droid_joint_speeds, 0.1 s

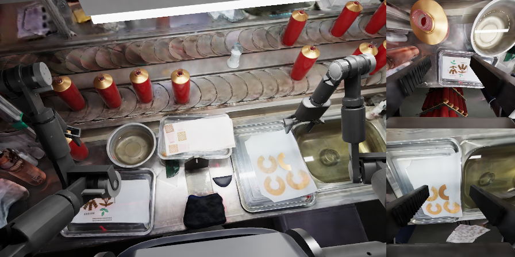R joints -58 63 88 -103 33 136 12, 443 -432 300, -7 -2 -100, -5 -100 2, 75. L joints -130 -106 89 -103 23 146 9, 452 410 364, -6 0 -100, 0 -100 -1, 73. Camera 70 15 1171, 44 -5 -90, -11 -99 0

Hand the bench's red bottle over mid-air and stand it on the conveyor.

[0.00, -0.02, 0.00, 0.00, -0.01, 0.00, 0.00, 0.00, -0.24, -0.01, -0.12, 0.13, 0.07, 0.08, -0.21, 0.03]
